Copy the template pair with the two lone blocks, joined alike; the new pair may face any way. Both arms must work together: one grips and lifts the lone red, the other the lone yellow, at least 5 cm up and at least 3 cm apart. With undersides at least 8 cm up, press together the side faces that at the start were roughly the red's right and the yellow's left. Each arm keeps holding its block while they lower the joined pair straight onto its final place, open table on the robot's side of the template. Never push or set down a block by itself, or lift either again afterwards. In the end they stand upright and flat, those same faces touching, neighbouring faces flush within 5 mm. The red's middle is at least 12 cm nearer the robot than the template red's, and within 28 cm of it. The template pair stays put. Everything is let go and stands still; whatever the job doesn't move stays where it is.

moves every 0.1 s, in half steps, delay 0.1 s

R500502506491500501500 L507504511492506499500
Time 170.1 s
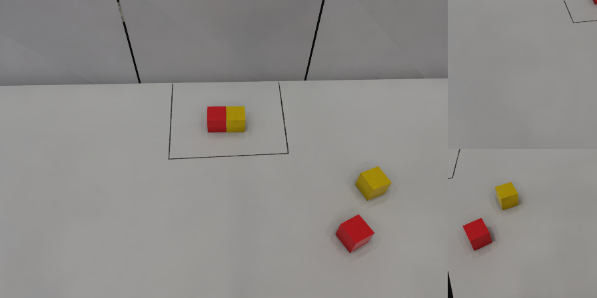C552 R581591280506558582600496495100 L431599273503565576600505492100

R498506512484500503500 L512508521481512500500
R496510524469502505500 L529514539468526502500
R498510533460502508500 L545514555459536504500
R495514547451504509500 L575518568454548506500
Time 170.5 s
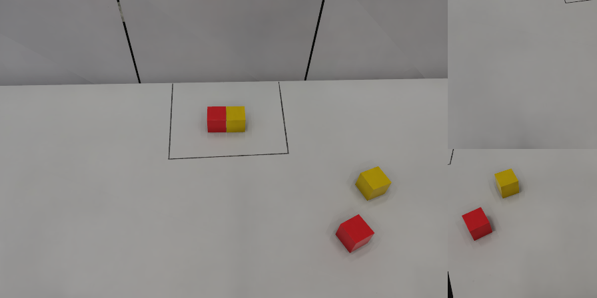C552 R581593283505569572600497496100 L434602277510577564598503481100

R493516554446508512500 L598522574453558510500
R497522566443514509500 L620528572456558511500
R496524577442516511500 L628530573463554516500
R491530587446520512500 L633534568472548514500
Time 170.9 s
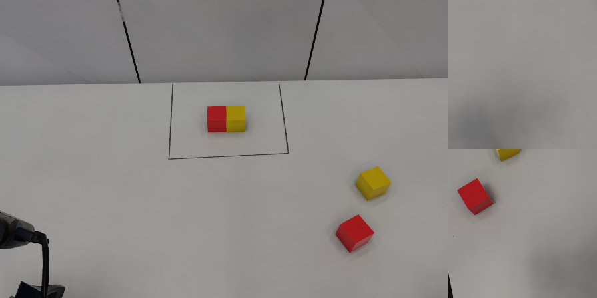C552 R581598294504589545600501491100 L450606287521592534586500448100

R488534595450524513500 L637536563479544512500
R487538599456528513500 L642538556486540510500
R488540603461530510500 L645538553489536507500
R487540605467532510500 L647540547494532504500
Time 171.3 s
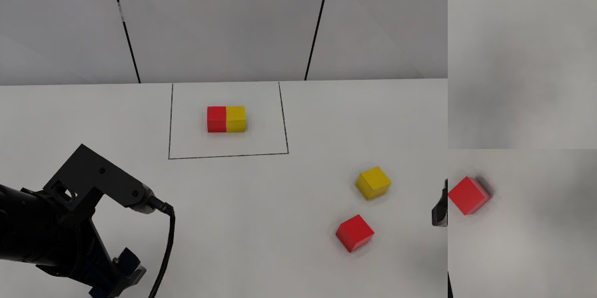C552 R580606310502598518597502476100 L471613296519597517572498430100

R485542604474536510500 L647538545497530501500
R486544601479538508500 L648540542501526498500
R485548598480542508500 L649542540503524497500
R485550598483546507500 L650544536506522494500
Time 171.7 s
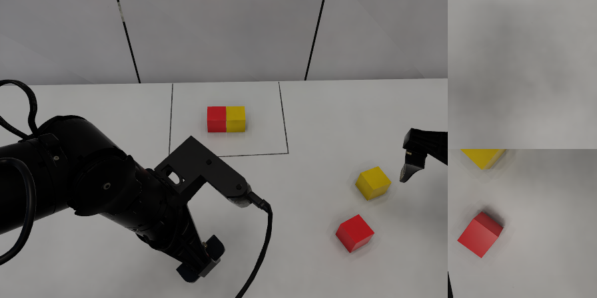C552 R579614327500600504590502457100 L493620303520597513560499420100

R485552598485550508500 L651544534507520492500
R485556592486554506500 L649546533509518490500
R487560586487558506500 L649546533510516489500
R488560570486562506500 L648550531511514485500
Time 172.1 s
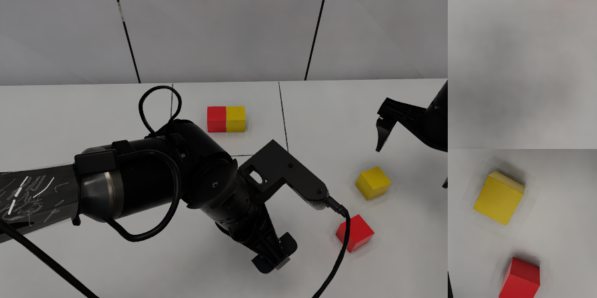C552 R577624342497600497574500433100 L517628309526596514551499414100

R488558557486564506500 L648552531512514483500
R490550537486558504500 L632554528514512483500
R493542523486552504500 L614552524513510485500
R495530509489538503500 L582544518511506487500
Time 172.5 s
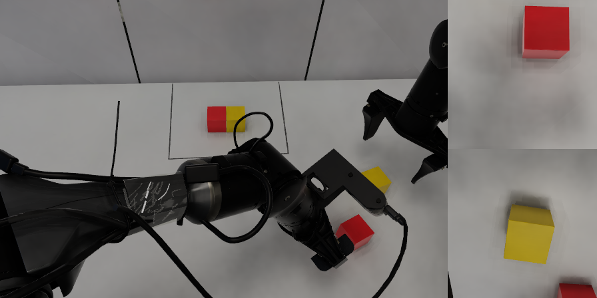C552 R576633348493599492549496413100 L538638314534592518546501411100

R497522503491528501500 L560536515507504490500
R498512499494516500500 L535520509506502494500
R498504499496508501500 L520506504504502495500
L513500500
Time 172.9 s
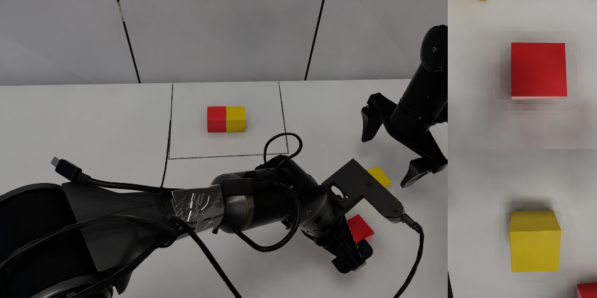C552 R576636348492599490538494408100 L544643316537591520545502411100

L511498499
L509498499
L509498499
L507500498
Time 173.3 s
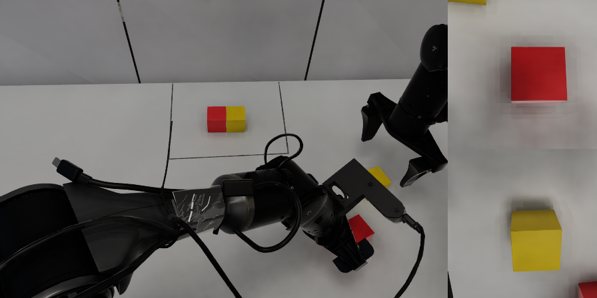C552 R576636348492599489538493408100 L545643316538590521544502410100

L505500497
hold
hold
hold
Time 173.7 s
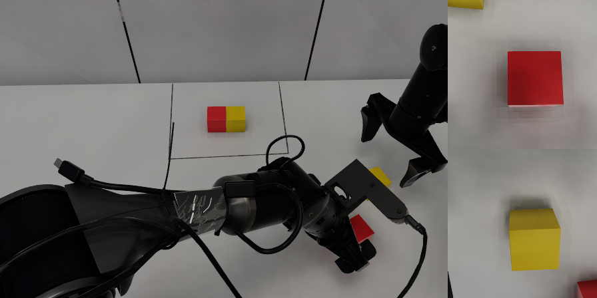C552 R576636348492599489538493408100 L545643316539590521544502410100

hold
R497530495495500515500 L521518500
R495560490488500532500 L542538499
R491582489483498545500 L553552506
R490594491482498549500 L550558514
R491574495489498534500 L536546518
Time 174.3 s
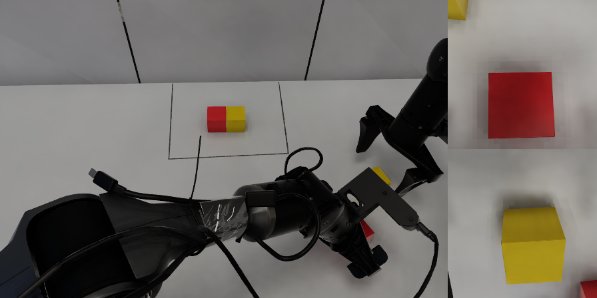C552 R574648346472594480538492408100 L553650317540589521543502410100

R492552499496498520500 L522534516
R497524503501498509490 L508518509499498504490
R500508506503498503490 L499506504499498504490
R500502506504498501479 L496502501499498504480
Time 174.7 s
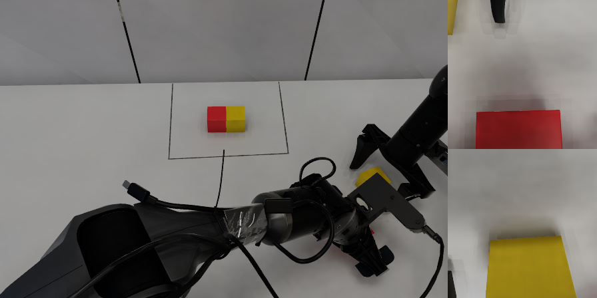C552 R573655345464590476539491408091 L557654319540589521543502410091

R502502507504498499484 L494500500499498504484
R503502505504498499477 L494500500499498502476
R501502504504498499484 L494502500497498503484
R501502504503498499460 L496502501497498501460
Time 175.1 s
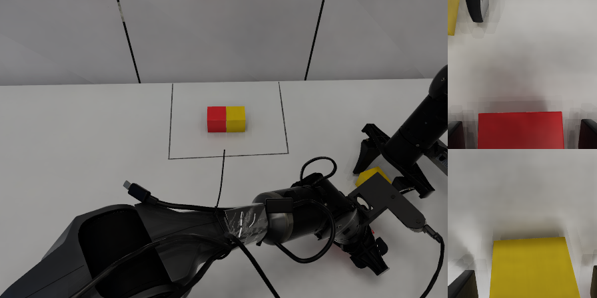C552 R573655346464590477540493409060 L557654319539590521543502410062

R501500503500500500463 L496502499499500502463
R500500500500500500477 L497500501500500500476
R500500500500500500485 L497500501500500500486
R501500498500500500485 L498500499500500500486
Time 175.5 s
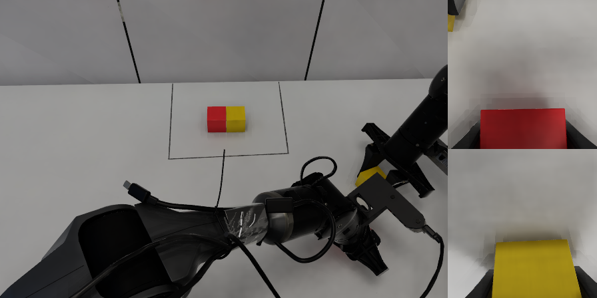C552 R573655346464590477540493409040 L556655319538590521544502410040

R500500500500500500485 L499500502500500500486
R500486500 L495484503
R498470499 L493468502
R490440497504506499490 L476440509500506500490
R484412497509512499490 L461414517501512498490
R466392493511522499490 L437398526503522497490
R449386488508528502490 L415394536501526496490
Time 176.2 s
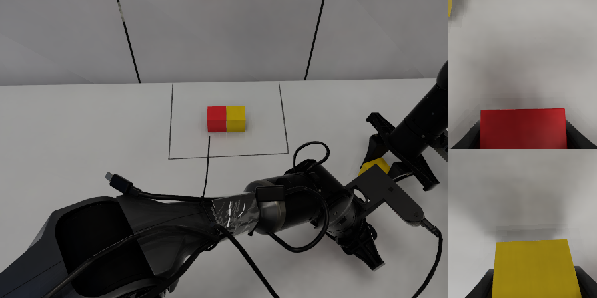C552 R572644347464592484535498406040 L551645320539590518539502408040

R424394482501534504490 L395406540501532496490
R408402479498536506490 L387418539501534496490
R392422476492534506490 L382430540501536496490
R382440475488530505490 L380438539501538496490
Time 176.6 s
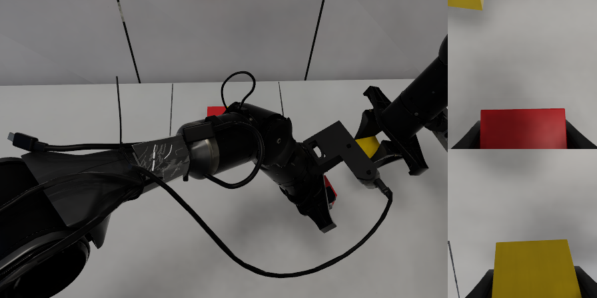C552 R559629344461592493518500402040 L532631328542590512523502403040

R375464476488524505490 L376448540501538496490
R372480480491518503490 L376456538501536496490
R389494487495512503490 L392474534501528496490
R403506496499508502490 L409488529499522496490
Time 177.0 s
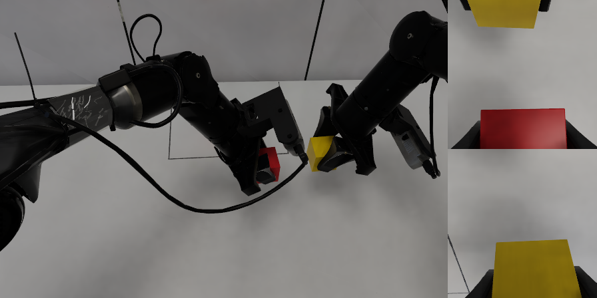C552 R538625339459591490510493401040 L511625337545589504505502400040

R432514501500506500490 L446506516499514497490
R453514504 L477516505499508497490
R475508505 L499514497499504497490
R488500505 L506510494
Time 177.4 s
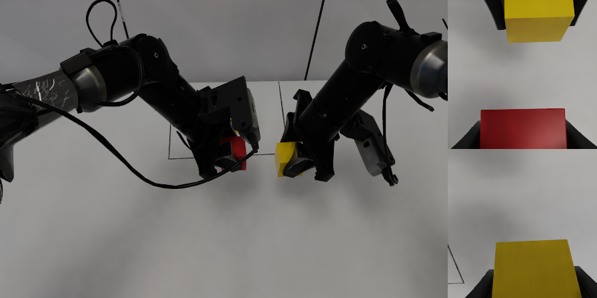C552 R529628339459591491508493401040 L503626340545589503501503400040

R496498505 L506506496
R498496506 L506502496
R499498504 L506502496
R499498504 L505502497
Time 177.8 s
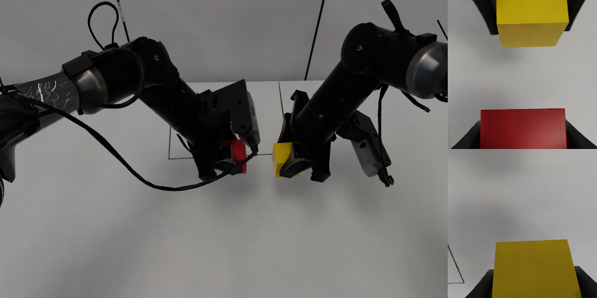C552 R528628339459591491508493401040 L504626339546589502500502400040

hold
hold
hold
hold
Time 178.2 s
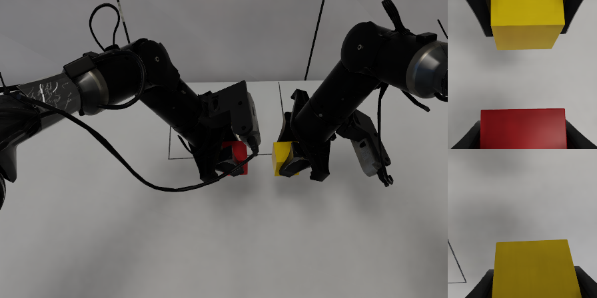C552 R528627339459591491507493400040 L504627339546589501500502400040

hold
R489498501 L511500499
R478498503 L521502499501498503490
R472498503 L530502499
R471500499 L531498502
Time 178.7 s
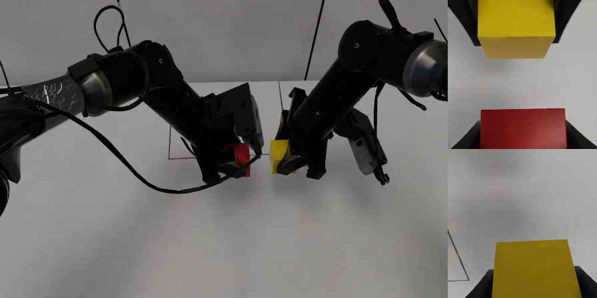C552 R526627340459591492506494400040 L507628338546589501499501400040

R477500499 L525496506
R482500498 L518496508
R490502499 L510496509
R494502498 L506496508
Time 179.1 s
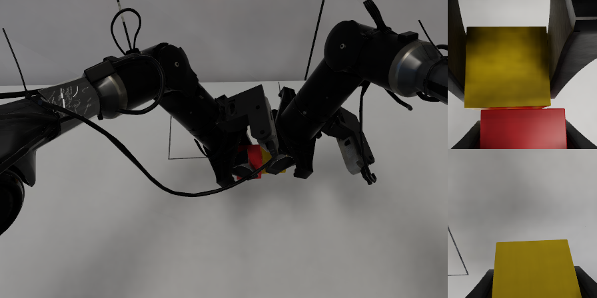C552 R523627340459591492506494400040 L510628338545589501500501400040

R495508496 L504504506
R495516496 L504512506
R495538496 L504532506
R496558494 L505552504
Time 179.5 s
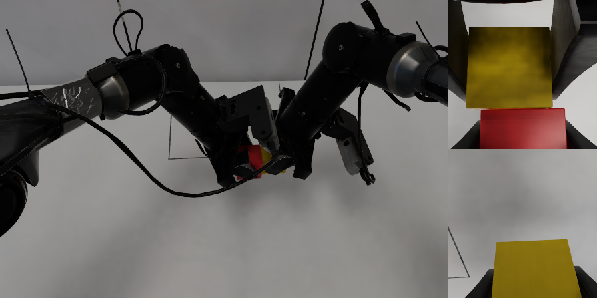C552 R523629341459591492505494400040 L510630339545589502501501400040

R496570492 L504564501
R496574492 L504568501
R496568494 L503562503
R496558494 L503552503
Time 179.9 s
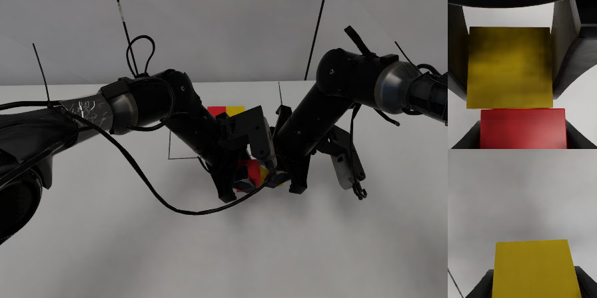C552 R523640340460591492506493400040 L510641338545589501500501400040

R496548494 L503542503
R496530494 L503524503
R496524494 L503520503
R496522494 L501516503
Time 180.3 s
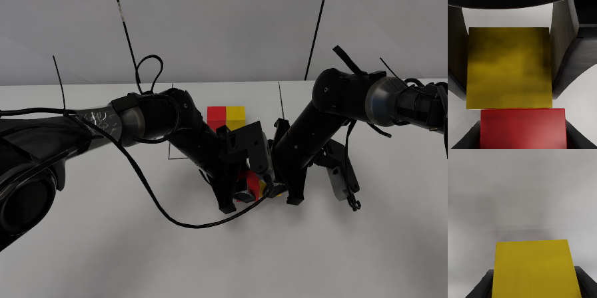C552 R523646340460591492506494400040 L510647338545589502500502400040

R496522494 L501518503
R496522492 L501518503
R496522492 L501516503
R496520492 L502516501
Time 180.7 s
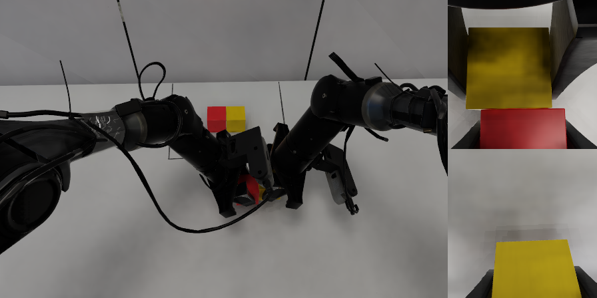C552 R523650340460591492506494400040 L510650338545589502500502400040

R496520492 L501516503
R496514492 L501508503
R496508492 L501504503
R496504492
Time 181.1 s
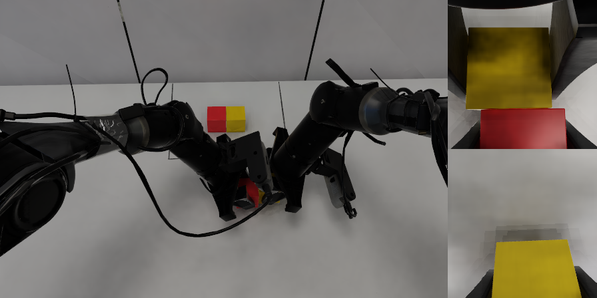C552 R523652340460591492506494400040 L510652338545589502500502400040

R496502492
R496502494
R497500497 L501496503
R497500497 L501496503
